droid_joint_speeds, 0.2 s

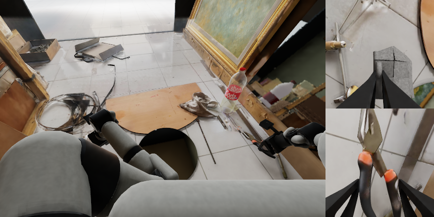R joints 2 66 -10 -92 23 36 -37, 431 -446 81, 27 16 -95, 49 -87 -1, 63. L joints 11 -32 31 -123 -28 76 -1, 440 338 134, 29 30 -91, 73 -69 1, 9. Torso joints 11. Base. Camera 64 61 731, 69 0 -72, 0 -100 0

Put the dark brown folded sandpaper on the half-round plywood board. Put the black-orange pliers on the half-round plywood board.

[0.00, 0.00, 0.00, 0.00, 0.00, 0.00, 0.00, 0.40, 0.00, 0.00, 0.00, 0.00, 0.00, 0.00, 0.00, 1.00, 0.000, 0.039, 0.019, -0.02]
